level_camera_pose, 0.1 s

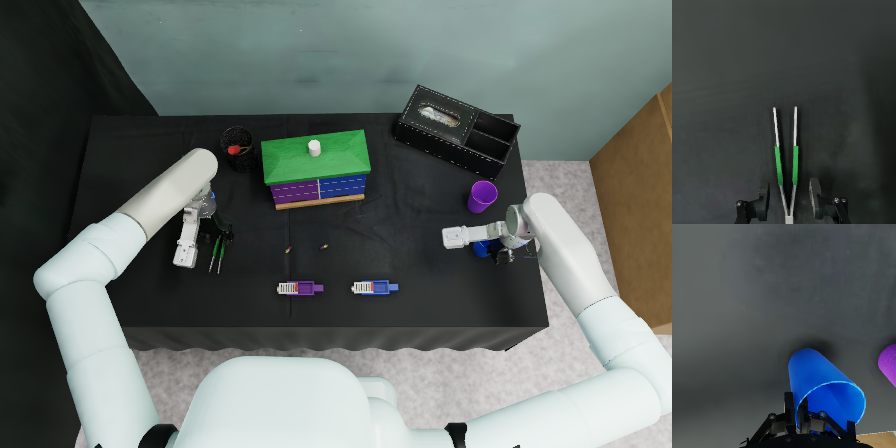R 360 1102 373, -1 99 11, -2 -11 99, 3. L -301 1133 415, -2 99 -17, -99 0 13, 39. Camera 1177, -1 93 37, 100 1 0
R590776343499599511498489599003 L425783354498599483401500513039

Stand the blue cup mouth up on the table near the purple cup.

R590776343500599511498489599000 L425783354498599483401500513038
